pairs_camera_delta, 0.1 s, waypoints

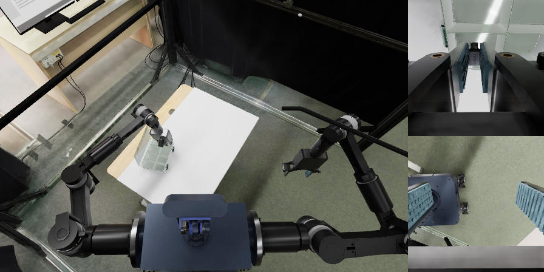R 403 170 1064, -2 51 86, 100 4 0, 84. L -215 43 1398, 4 32 95, -98 -18 10, 12. Camera 1291, 1 -50 -87

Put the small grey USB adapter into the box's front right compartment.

R: position x=+0 y=+3 z=+1 | L: position x=+0 y=+4 z=+6 rotation rx=-0.1 ry=+0.2 rz=+0.9 grip=-6
